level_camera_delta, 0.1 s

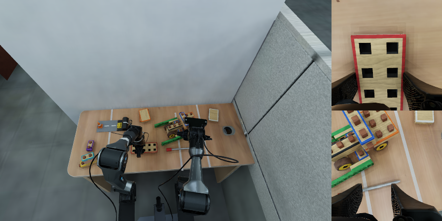R 146 858 410, 6 92 40, 99 0 -16, 42. L -149 1007 404, 2 100 0, -6 0 100, 63. Camera 1026, 0 83 56, 100 0 0

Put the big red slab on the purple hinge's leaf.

R500500500500500500501 L500498500500500500459
